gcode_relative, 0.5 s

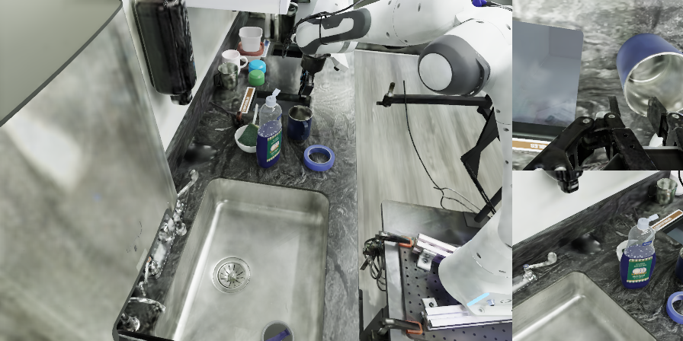R 506 -528 290, 16 3 -99, -16 99 0, 34. Camera 474 472 992, 13 -65 -74, -98 -19 0

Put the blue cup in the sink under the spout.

G91 G1 X-0.8 Y0.0 Z-0.8 A0.0 B0.0 C0.0 S34.5
